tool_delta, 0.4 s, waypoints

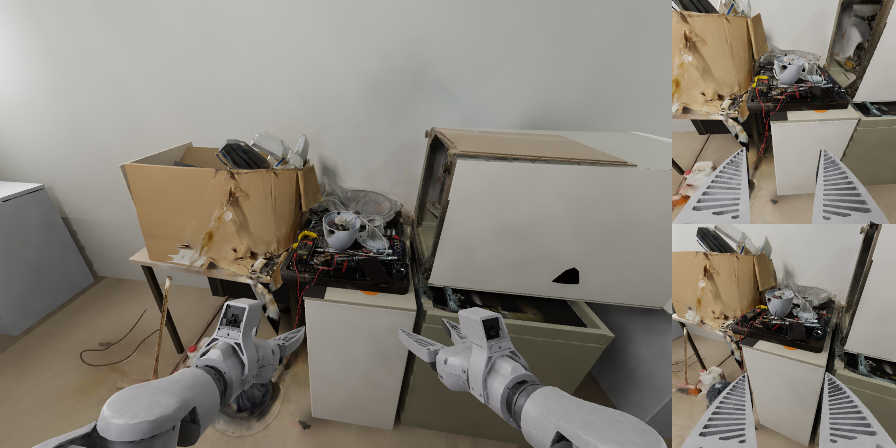R 192 474 403, -21 47 86, 97 0 24, 95. L -119 473 404, 18 53 83, 98 0 -21, 91. Base. Camera 644, 0 48 88, 100 -1 0

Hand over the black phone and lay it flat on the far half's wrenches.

R500500500500500500499 L500500500500500500501 B520499499
